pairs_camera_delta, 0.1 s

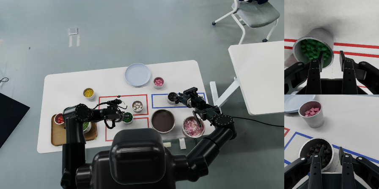R 248 4 1357, -36 -27 89, 90 -34 26, 35. L -134 156 1298, 11 19 98, -99 13 9, 34. Camera 1313, -2 -40 -91

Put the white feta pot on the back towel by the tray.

R: position x=+1 y=+0 z=+0 rotation rx=-0.2 ry=+0.2 rz=+0.0 grip=+1 | L: position x=-1 y=+0 z=-1 rotation rx=-0.1 ry=-0.2 rz=+0.2 grip=+2
